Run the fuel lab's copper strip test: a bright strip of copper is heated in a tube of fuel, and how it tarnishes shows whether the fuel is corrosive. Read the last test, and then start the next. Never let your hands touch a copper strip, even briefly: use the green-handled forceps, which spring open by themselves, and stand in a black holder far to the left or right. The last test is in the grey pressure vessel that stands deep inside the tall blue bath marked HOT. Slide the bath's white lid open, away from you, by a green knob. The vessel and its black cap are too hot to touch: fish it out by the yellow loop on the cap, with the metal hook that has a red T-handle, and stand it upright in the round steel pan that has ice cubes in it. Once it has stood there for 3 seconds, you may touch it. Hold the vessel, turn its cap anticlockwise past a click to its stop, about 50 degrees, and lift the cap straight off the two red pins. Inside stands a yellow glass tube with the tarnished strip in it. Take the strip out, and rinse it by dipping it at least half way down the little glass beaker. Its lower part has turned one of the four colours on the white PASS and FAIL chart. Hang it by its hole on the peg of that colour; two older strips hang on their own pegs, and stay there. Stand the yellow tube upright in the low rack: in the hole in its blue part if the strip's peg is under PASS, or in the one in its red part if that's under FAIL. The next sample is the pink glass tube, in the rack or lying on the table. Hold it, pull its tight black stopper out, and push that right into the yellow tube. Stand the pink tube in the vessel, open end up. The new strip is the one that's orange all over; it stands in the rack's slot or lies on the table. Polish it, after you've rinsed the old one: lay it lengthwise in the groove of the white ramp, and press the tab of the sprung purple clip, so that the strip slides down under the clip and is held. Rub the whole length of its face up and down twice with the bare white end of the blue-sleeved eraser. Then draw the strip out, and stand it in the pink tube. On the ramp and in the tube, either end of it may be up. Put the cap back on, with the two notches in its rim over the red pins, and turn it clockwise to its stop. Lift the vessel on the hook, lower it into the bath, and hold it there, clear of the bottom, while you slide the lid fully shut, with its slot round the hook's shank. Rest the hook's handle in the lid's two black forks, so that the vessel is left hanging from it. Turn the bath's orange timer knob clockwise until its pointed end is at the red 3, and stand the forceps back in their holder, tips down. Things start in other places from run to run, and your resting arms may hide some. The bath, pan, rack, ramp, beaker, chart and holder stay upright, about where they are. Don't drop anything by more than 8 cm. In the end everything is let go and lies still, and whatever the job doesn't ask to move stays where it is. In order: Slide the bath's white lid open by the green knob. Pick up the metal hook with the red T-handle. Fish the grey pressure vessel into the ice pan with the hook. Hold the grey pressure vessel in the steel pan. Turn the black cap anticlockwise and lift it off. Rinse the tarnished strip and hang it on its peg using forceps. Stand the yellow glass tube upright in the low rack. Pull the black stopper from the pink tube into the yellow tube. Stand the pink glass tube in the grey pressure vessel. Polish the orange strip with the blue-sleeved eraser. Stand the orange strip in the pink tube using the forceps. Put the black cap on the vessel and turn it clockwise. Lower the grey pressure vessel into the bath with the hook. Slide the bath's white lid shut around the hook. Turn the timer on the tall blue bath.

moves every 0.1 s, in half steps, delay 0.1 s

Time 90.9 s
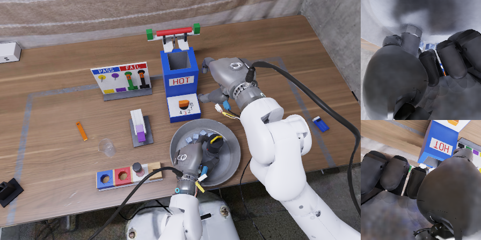C563 R519633338455585528476519405061e592636230 L527684316557576531452500588035e446642199

R564576393486512534500
R562590395485512530500
R547600416487508524500
R536604436488508518500
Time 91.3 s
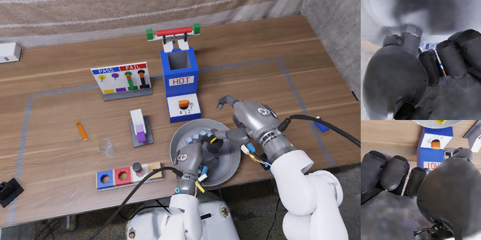C563 R528648319437574525468505405061e600631199 L527684316557576531452500588035e446642199

R522584466492506510500
R510560482495502505500
R503526495
R504510499
